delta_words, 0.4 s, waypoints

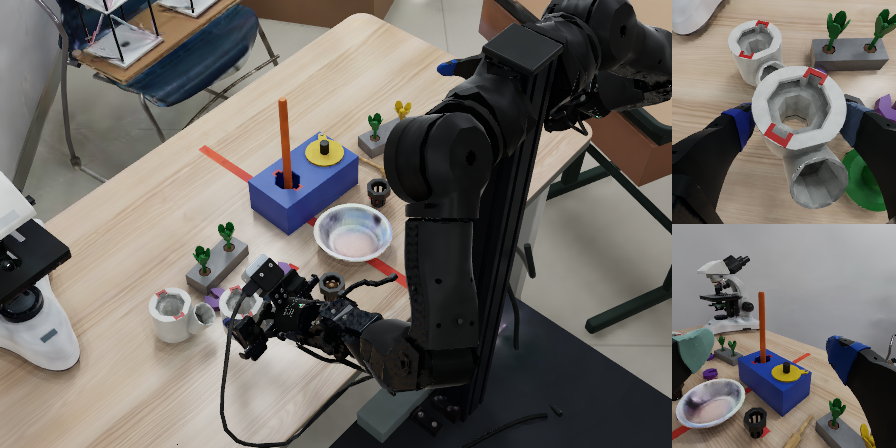R 175 895 1098, -97 -24 -2, -2 0 100, 90. L -135 1031 759, -71 48 51, 59 0 81, 64. Camera 1126, 0 74 67, 100 0 0

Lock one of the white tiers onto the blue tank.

R right 0 tipaway 0 open 1 L right 18 up 125 away 110 tipaway 1 cw 8 tipleft 1 close 41
